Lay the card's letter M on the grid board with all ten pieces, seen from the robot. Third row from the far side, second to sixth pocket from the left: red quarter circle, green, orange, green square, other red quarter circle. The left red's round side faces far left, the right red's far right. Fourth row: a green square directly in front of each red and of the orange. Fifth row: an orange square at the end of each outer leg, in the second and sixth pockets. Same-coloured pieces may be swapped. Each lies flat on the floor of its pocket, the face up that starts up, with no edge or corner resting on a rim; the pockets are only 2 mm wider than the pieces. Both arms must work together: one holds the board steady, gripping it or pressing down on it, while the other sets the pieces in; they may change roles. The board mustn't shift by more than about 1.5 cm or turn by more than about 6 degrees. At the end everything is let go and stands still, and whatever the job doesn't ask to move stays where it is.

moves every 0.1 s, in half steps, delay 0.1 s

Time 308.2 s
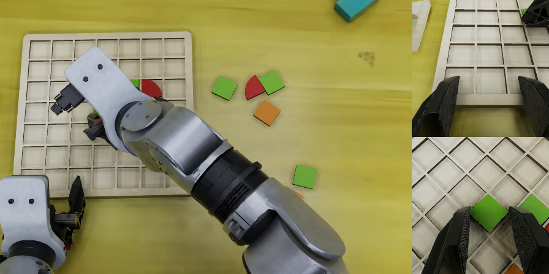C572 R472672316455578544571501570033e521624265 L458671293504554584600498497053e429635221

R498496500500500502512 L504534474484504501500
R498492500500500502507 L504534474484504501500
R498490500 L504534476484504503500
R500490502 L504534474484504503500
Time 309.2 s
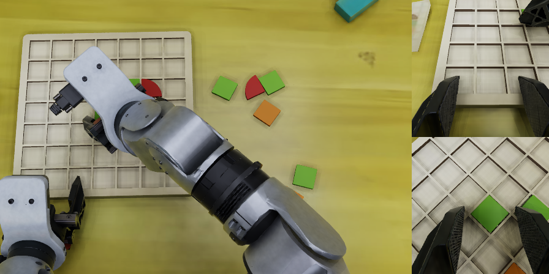C572 R472671315455578544571501571044e522624265 L458671293504554584600498497053e429635221

R498496502 L504534474484504503500
R498496502 L504534474484504503500
R498496502 L504534474484504503500
L504534474484504501500
L504534476484504501500
L504534476484504503500
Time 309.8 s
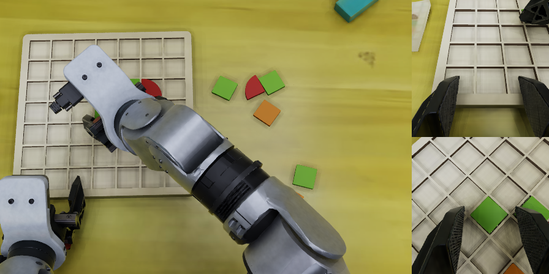C572 R472671316455577544571501570044e522625265 L458671293504554584600498497053e429635221

R510486503500504500495 L504534474484504503500
R522474504500510502495 L504534474484504501500
R541470506502522504500 L504534476484504501500
R553474505505532506500 L504534476484504503500
R561478509509538505500 L504534474484504503500
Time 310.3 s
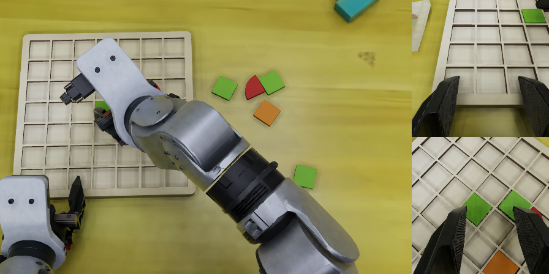C572 R478668317459576550579502561040e526627264 L458671293504554584600498497053e429635221

R567478512509542505500 L504534474484504501500
R570480516510542505500 L504534476484504501500
R574482515510544505500 L504534476484504501500
R574486515512544503500 L504534474484504501500
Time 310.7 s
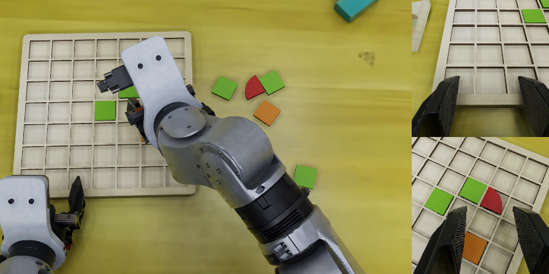C572 R490665319472573563592502539040e530634259 L458671293504554584600498497053e429635221

R574490515512544503500 L504534474484504501500
R572492516512544503500 L504534476484504501500
R572492518512544503500 L504534476484502503500
R572496518512544501500 L504534476484502501500
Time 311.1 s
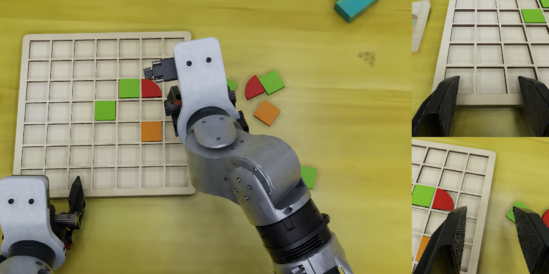C572 R503665321489569572599502513040e531638254 L458671293504554584600498497053e429635221

R572500516512544499500 L504534476484502501500
R567502512512540499500 L504534474484504501500
R561502511512538497500 L504534474484504501500
R539502507508524497500 L504534476484504501500
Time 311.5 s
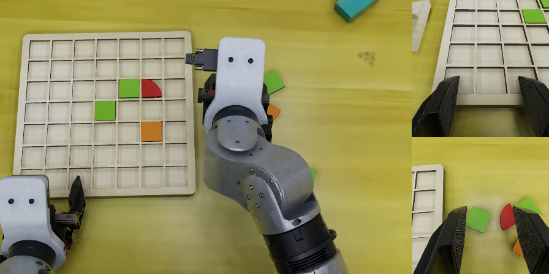C572 R515665323508564576599502488040e531640251 L458671293504554584600498497053e429635221

R533506505506522497500 L504534474484504503500
R532510503504520498500 L504534474484504501500
R528510501504516498500 L504534474484504501500
R522510502502510498500 L504534474484504503500
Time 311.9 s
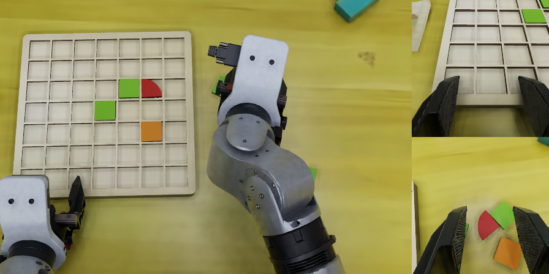C572 R521666325518562577597502475040e531641250 L458671293504554584600498497053e429635221

R518512500502506498500 L504534476484504503500
R518512500502506498500 L504534476484504503500
R516510501502504498500 L504534474484504501500
R514512501 L504534474484504501500
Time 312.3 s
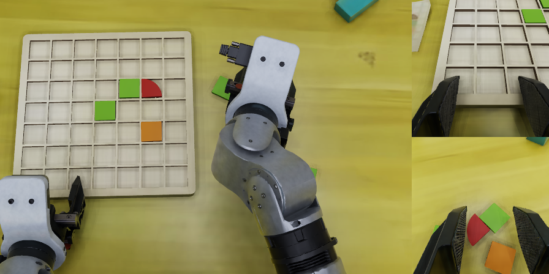C572 R524667325521561576596503471040e531641250 L458671293504554584600498497053e429635221

R512514499 L504534476484504501500
R510518499 L504534476484502503500
R508512497 L504534474484502503500
R504508498 L504534474484504501500
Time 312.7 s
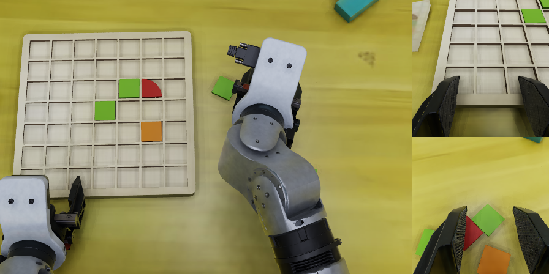C572 R525669325522561576596503471040e532641249 L458671293504554584600498497053e429635221

R500504496 L504534474484504503500
L504534474484504503500
L504534474484504503500
L504534474484504501500
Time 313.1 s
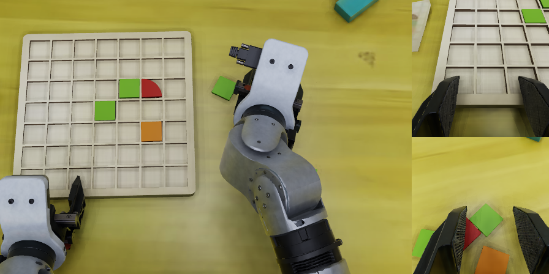C572 R526670325522561576596503471040e532641249 L458671293504554584600498497053e429635221

L504534476484504501500
L504534476484504501500
L504534474484504503500
L504534474484504501500
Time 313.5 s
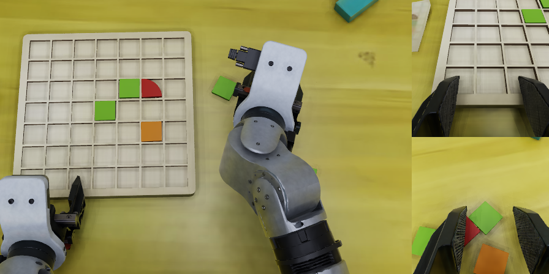C572 R526670325522561576596502471040e532641249 L458671293504554584600498497053e429635221

L504534476484504503500
L504534476484504501500
R496508498484500503460 L504534474484504501500
R492518497468498507460 L504534474484504501500
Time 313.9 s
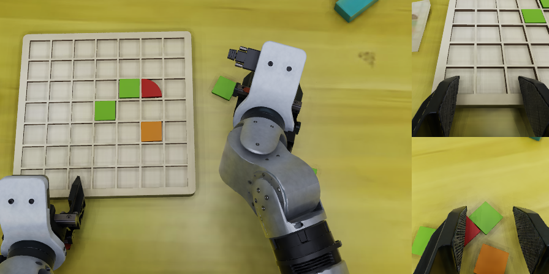C572 R526670325522561576596501471026e532641250 L458671293504554584600498497053e429635221

R491526495471498509475 L504534476484502501500
R493532491482498506495 L504534476484502501500
R495528492492500503500 L504534476484502503500
R496520496 L504534474484504501500
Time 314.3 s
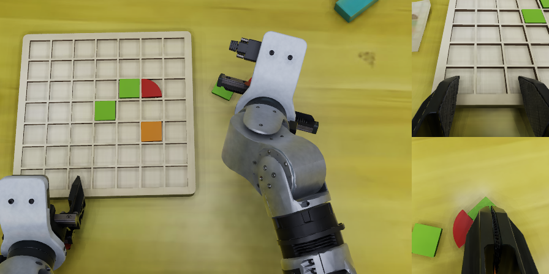C572 R525673325520570568596500471000e532639253 L458671293504554584600498497053e429635221

R494514499 L504534474484504501500
R494512497 L504534474484504501500
R493512495 L504534474484504503500
R495512494 L504534474484504503500
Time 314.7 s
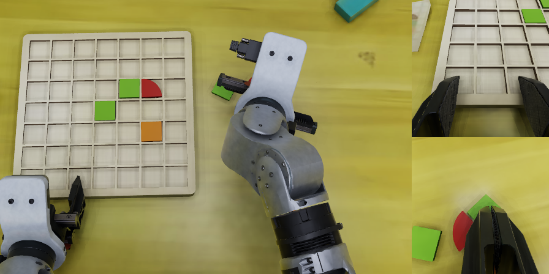C572 R525673325521570569596501471000e532639253 L458671293504554584600498497053e429635221

R501512494 L504534474484504503500
R506512495 L502534476484504503500
R510512495 L504534476484504501500
R516512495 L504534474484504501500
R518512494 L504534474484504501500
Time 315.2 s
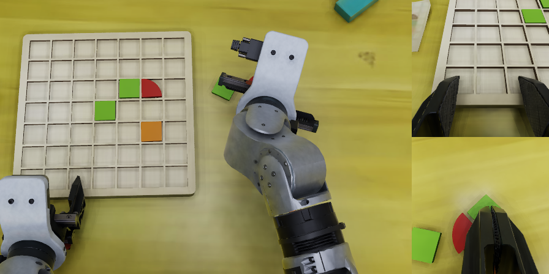C572 R526673326519569569596501472000e532639253 L458671293504554584600498497053e429635221

R518512494 L504532476484504501500
R518512494 L502534476484502503500
R520512494 L504534474484502503500
R513512493 L504534476484502501500
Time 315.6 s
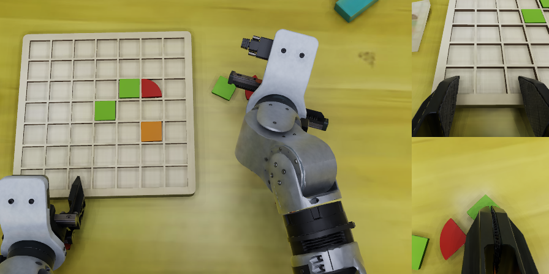C572 R529673326519569569596501472000e534639253 L458671293504554584600498497053e429635221

R507512493 L504534476484504501500
R501508492 L504534474484504503500
R499506492 L504534474484504503500
R499498492 L504534474484504503500
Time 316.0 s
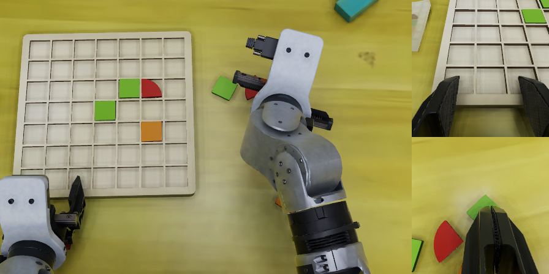C572 R530673326520570569596501472000e535639253 L458671293504554584600498497053e429635221

R497490492 L504534474484504503500
R498480496514500499540 L504534476484504503500
R498474502530500495540 L504534476484504503500
R497478506528500494531 L504534474484504503500
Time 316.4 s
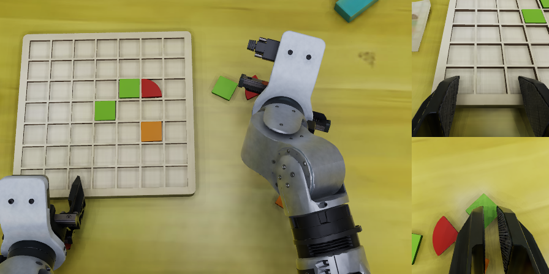C572 R531672324521566572596501471031e535640252 L458671293504554584600498497053e429635221

R495480509516498497511 L504534474484504501500
R496490504 L504534474484504501500
R498498502 L504534474484504503500
R500500500 L504534476484504503500
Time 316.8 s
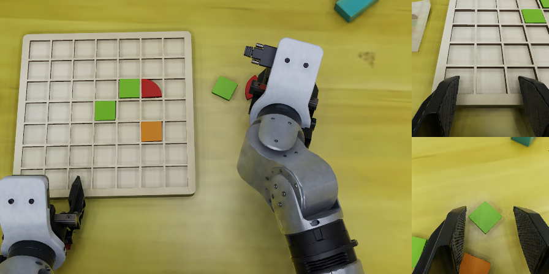C572 R530670326522561576596501472041e535641249 L458671293504554584600498497053e429635221

L504534474484504503500
L504534474484504503500
L504534476484504503500
R498516502 L504534476484504501500
R496532502 L504534474484504501500
R498536500 L504534474484504501500
R498526498 L504534476484504503500
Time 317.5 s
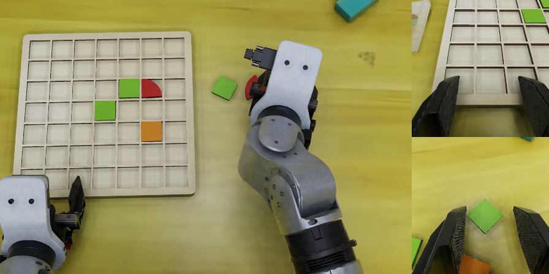C572 R530673326522561576596501472041e535641249 L458671293504554584600498497053e429635221

R496516498 L504534476484502503500
R498508498 L504534474484502503500
R498508498498502500485 L504534476484504501500
R496506496498500500485 L504534474484504503500
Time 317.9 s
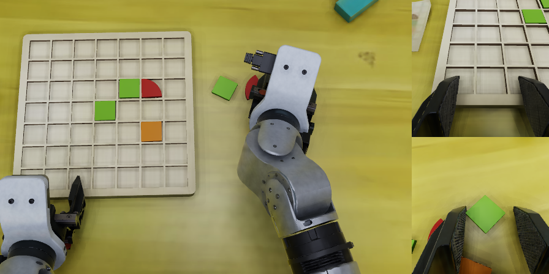C572 R530674326522560577596502472036e535641249 L458671293504554584600498497053e429635221

R498506496498500500491 L504534474484504503500
R498506496498500500493 L504534474484504501500
R498506496498500500493 L504534474484504501500
R498508496498500500493 L504534474484504503500
R498498496498500500504 L504534474484504503500
R498490496 L504534474484504501500
R498480496498500500490 L504534474484504501500
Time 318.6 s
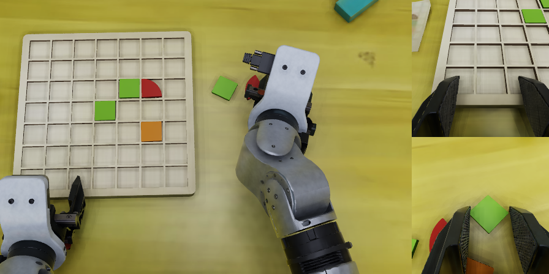C572 R530674326522560577596501471033e535641249 L458671293504554584600498497053e429635221

R498472498 L504534474484504503500
R490466497498494502504 L504534476484504503500
R482464496496488502500 L504534474484504501500
R467466493494476503500 L504534474484504501500
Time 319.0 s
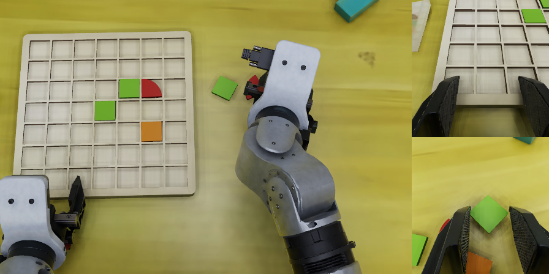C572 R529669325521561577596501473033e535641249 L458671293504554584600498497053e429635221

R457472490492468503500 L504534476484504503500
R447480487490460501490 L504534474484502503500
R436484484490456501504 L504534474484502501500
R436488482490454501500 L504534476484504501500
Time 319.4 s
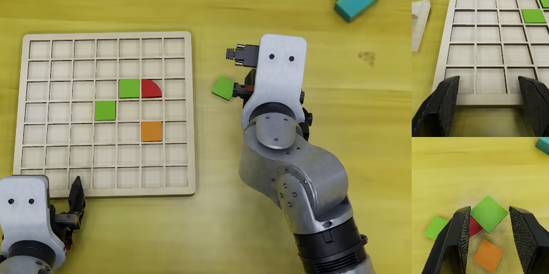C572 R521664324504564576600500495033e537640251 L458671293504554584600498497053e429635221

R436492482488454501500 L504534476484504503500
R436494482488454501490 L504534474484504503500
R434496482488456501490 L504534474484504503500
R438502479488456499504 L504534474484504501500
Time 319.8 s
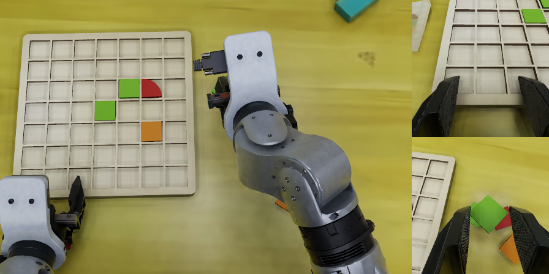C572 R511662321484568571598500522033e539637255 L458671293504554584600498497053e429635221

R438504479488456497500 L504534474484504501500
R440508481488456497500 L504534476484504503500
R440510481488456497500 L504534474484504503500
R448514483488460495500 L504534474484504501500
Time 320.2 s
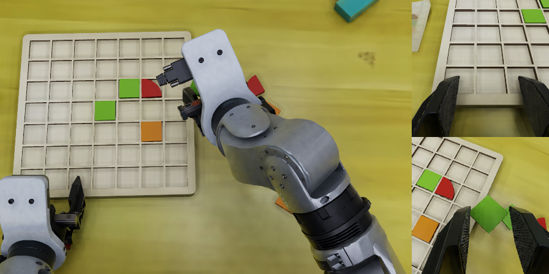C572 R501662319469572562589500545033e540634259 L458671293504554584600498497053e429635221

R452514484490464497500 L504534476484504501500
R471510491494480499500 L504534476484504503500
R478510496496484498500 L504534474484502503500
R476506498496482498500 L504534474484504501500
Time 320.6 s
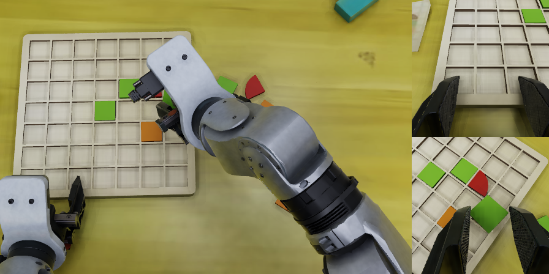C572 R493665316459576550578500563033e539629263 L458671293504554584600498497053e429635221

R478504500498486500500 L504534476484504501500
R486508499498490500500 L504534476484504503500
R488506501498494500500 L504534474484502503500
R486506501498494500500 L504534474484504501500
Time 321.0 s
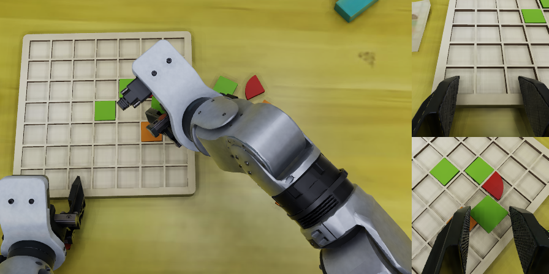C572 R490666315456578545572500570033e538628264 L458671293504554584600498497053e429635221

R488502505 L504534476484504501500
R490504505500500502490 L504534476484504501500
R493506507500502502504 L504534474484504503500
R493508507 L504534476484504501500
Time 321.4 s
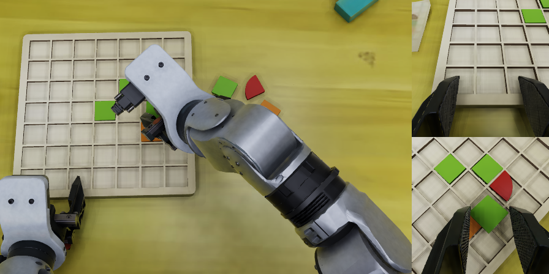C572 R488668314455578544570500571033e537628264 L458671293504554584600498497053e429635221

R495504507 L504534476484504501500
R497498506500502504490 L504534474484504501500
R498496504 L504534476484504501500
R498496504500502504504 L504534476484504501500
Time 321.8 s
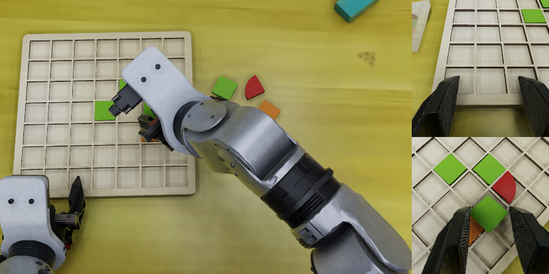C572 R487669314455578544570500571033e537628264 L458671293504554584600498497053e429635221

R501496506 L504534476484502503500
R501494506 L504534476484502501500
R501494506 L504534474484504501500
R501494506500502502490 L504534474484504501500
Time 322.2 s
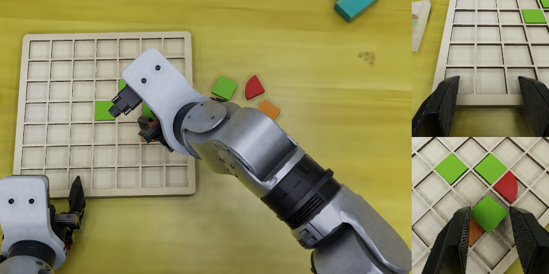C572 R487669314455578544570501571033e537628264 L458671293504554584600498497053e429635221

R501494506 L504534476484504501500
R501494506500502502504 L504534476484502503500
R501494508 L504534474484504501500
R501494508 L504534476484504501500
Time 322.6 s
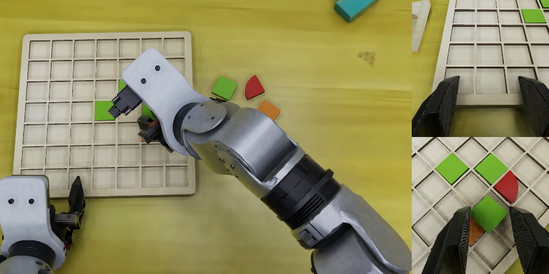C572 R487669314455578543570501572033e537628264 L458671293504554584600498497053e429635221

R501494508500504502490 L504534476484504501500
R501492508502504502504 L504534476484502501500
R501492508 L504534474484504501500
R499492506 L504534474484504501500
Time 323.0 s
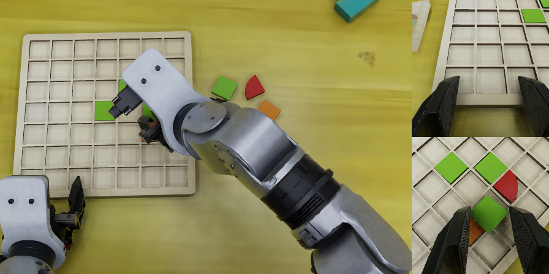C572 R487670314455578544570500571033e537628264 L458671293504554584600498497053e429635221

R499494506500502504490 L504532476484504501500
R501494506 L504534476484502501500
R501494506500502502504 L504534474484502503500
R501494506 L504534474484502503500
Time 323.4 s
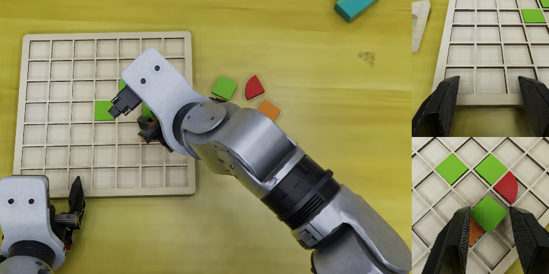C572 R487669314455578544570500572033e537628264 L458671293504554584600498497053e429635221

R501494506 L504534474484504503500
R501494506500502502490 L504534476484504501500
R501494506500502502504 L504534476484504501500
R501494506 L504534476484504503500
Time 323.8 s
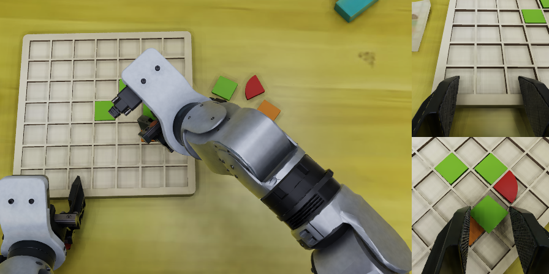C572 R487669314455578544570500572033e537628264 L458671293504554584600498497053e429635221

R501494506 L504534476484504503500
R501502510496506502490 L504534474484504503500
R499508514492508501504 L504534474484504503500
R501512514492506501500 L504534476484504503500
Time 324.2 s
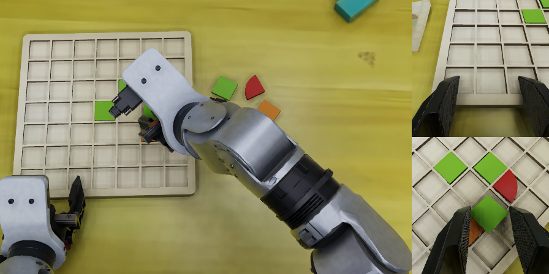C572 R488671315456579543571501570033e536628264 L458671293504554584600498497053e429635221

R499510510496504502500 L504534474484504503500
R501504508 L504534474484504503500
R501502508500504502490 L504534476484504503500
R497500506 L504534476484504503500
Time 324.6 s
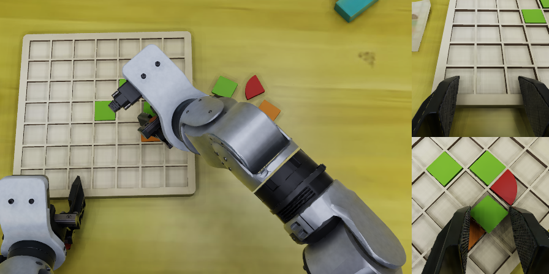C572 R487672316456579542571502570033e534627265 L458671293504554584600498497053e429635221

R497500508498502500504 L504534474484504503500
R495500507 L504534474484504503500
R490500503 L504534474484504503500
R494500503500504502490 L504534476484504503500
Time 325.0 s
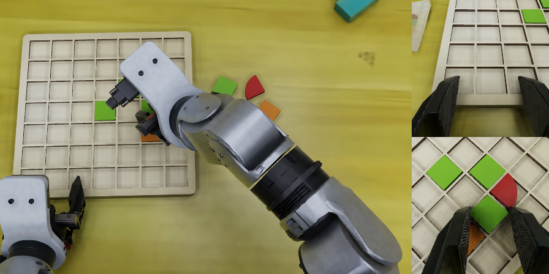C572 R486672316456579542571502570033e534627265 L458671293504554584600498497053e429635221

R498500502500504502504 L504534474484504503500
R498496502498502502514 L504534474484504503500
R500494502498502502512 L504534476484504503500
R502492504498502502508 L504534476484504501500
